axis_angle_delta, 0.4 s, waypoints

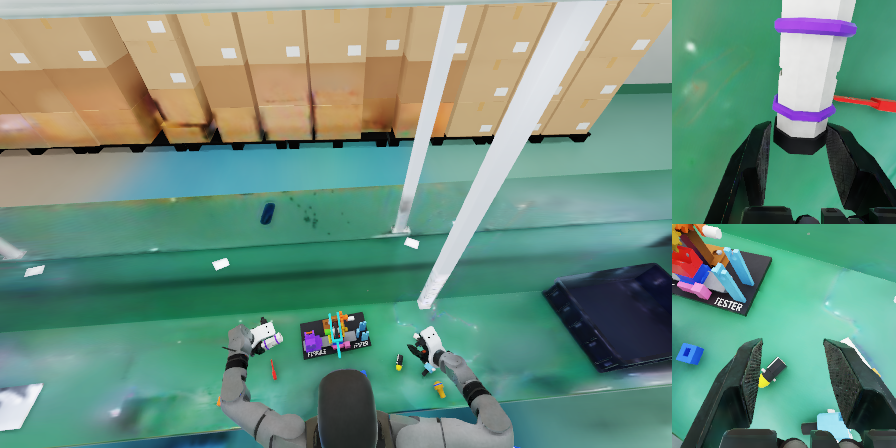R 251 -256 151, 65 40 -65, 44 -89 -10, 42. L 307 287 71, 10 -20 -98, -92 -40 -1, 36. Camera -47 25 1129, 66 -4 -75, -7 -100 -1

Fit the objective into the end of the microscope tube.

right position: -5.4 -4.6 -6.3; rotation: -0.37 0.88 -0.28 27.3; gripper: 4.3
left position: 1.4 -4.1 5.7; rotation: -0.87 -0.39 0.30 29.6; gripper: 0.0
